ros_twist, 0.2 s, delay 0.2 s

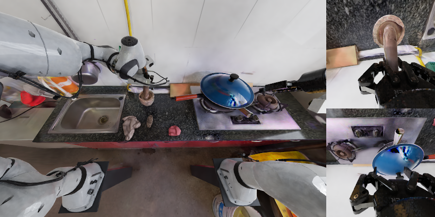R 345 -513 389, 46 0 -89, 0 100 1, 88. L 601 111 197, 28 -4 -96, 16 99 1, 41. Camera 68 -1 714, 50 -2 -87, -2 -100 1

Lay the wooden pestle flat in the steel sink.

right_twist: {linear: {x: 0.000, y: 0.000, z: 0.000}, angular: {x: 0.00, y: 0.00, z: 0.00}}
right_gripper: {position: 0.088}
left_twist: {linear: {x: -0.009, y: 0.133, z: 0.061}, angular: {x: 0.10, y: 0.05, z: 0.09}}
left_gripper: {position: 0.002}
